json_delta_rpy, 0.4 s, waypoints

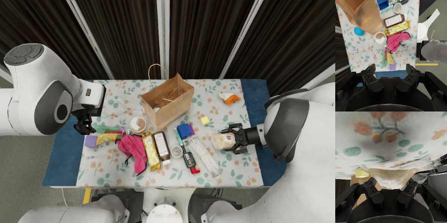R 335 -266 64, -9 86 -50, -99 -3 12, 78. L 329 256 320, -2 -1 -100, -100 -1 2, 85. Camera 121 -23 901, 39 4 -92, 5 -100 -2

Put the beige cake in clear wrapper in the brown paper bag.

{"right": {"position": {"x": 20.3, "y": 13.9, "z": 142.0}, "rotation": {"roll": -2.7, "pitch": -5.7, "yaw": 9.3}}}
